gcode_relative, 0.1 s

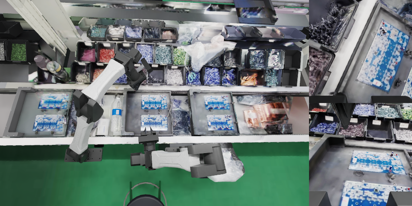R 136 -80 158, 95 7 -30, 9 -100 4, 24. L 368 -7 201, -9 -41 -91, -87 -41 27, 3. Camera 36 -67 956, 31 -6 -95, -1 -100 6

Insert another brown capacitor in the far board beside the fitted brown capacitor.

T1 G91 G1 X0.3 Y0.0 Z0.2 A0.0 B0.0 C0.0 S24.1
T2 G91 G1 X-5.7 Y-0.7 Z1.8 A0.6 B0.9 C1.2 S0.0
